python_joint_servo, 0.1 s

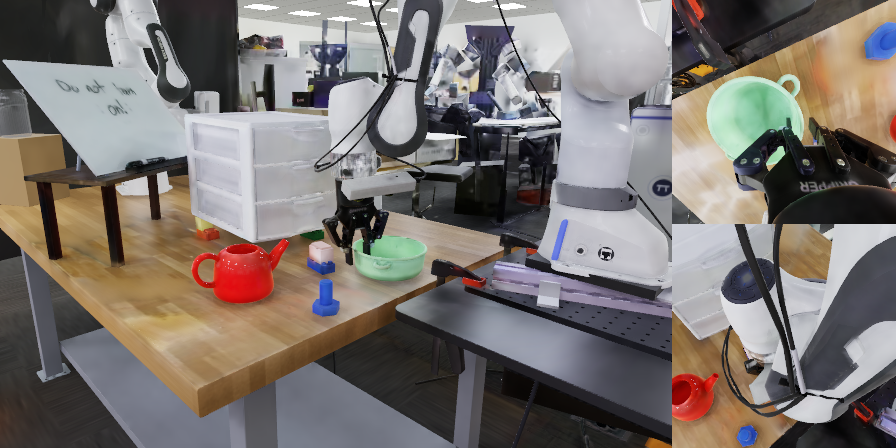R joints 36 20 -2 -150 -4 166 55, 344 225 42, -2 -6 -100, 33 94 -7, 36. Camera -297 891 367, 70 -66 -27, -69 -73 0
arm.servo_j([0.622, 0.342, -0.039, -2.614, -0.064, 2.905, 0.968])
arm.gripper.move(0.036)

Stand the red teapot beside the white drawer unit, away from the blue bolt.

arm.servo_j([0.621, 0.323, -0.038, -2.619, -0.064, 2.891, 0.967])
arm.gripper.move(0.044)
